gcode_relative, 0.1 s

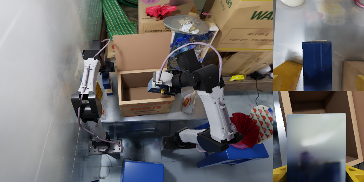R 205 -107 359, 38 41 -83, 92 -16 35, 48. L 425 214 209, 37 2 -93, 8 -100 1, 80. Camera -141 39 927, 49 -2 -87, -6 -100 -1

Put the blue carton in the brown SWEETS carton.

T1 G91 G1 X4.2 Y1.9 Z-4.1 A0.0 B1.5 C0.0 S42.5
T2 G91 G1 X1.0 Y3.8 Z-2.4 A-0.2 B0.2 C0.2 S80.4
